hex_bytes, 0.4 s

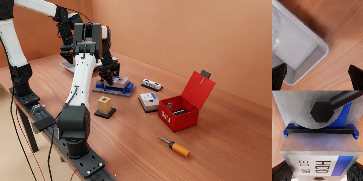R -116 463 921, 27 96 -10, 30 1 95, 74. L -337 387 1043, 12 98 17, -13 18 -97, 90. Camera 521, 0 50 87, 100 0 0

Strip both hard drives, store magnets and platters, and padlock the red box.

7FA7FB8037FA7F97FF000800800800800800800005
